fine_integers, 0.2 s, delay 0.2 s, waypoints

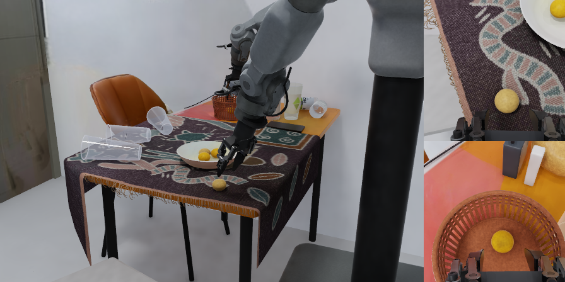R 634 -466 78, 28 -40 -87, -82 -57 0, 54. L 368 286 63, 39 -17 -90, -39 -92 0, 54. Camera -13 1267 493, 38 -87 -31, -92 -40 0
63416,-46585,7796,25169,-13069,6488,5441,36807,28612,6348,29194,-5940,6586,5413

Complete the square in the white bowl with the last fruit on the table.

63437,-46527,7808,25156,-13083,6484,5544,37639,28303,4578,29187,-5957,6619,5534
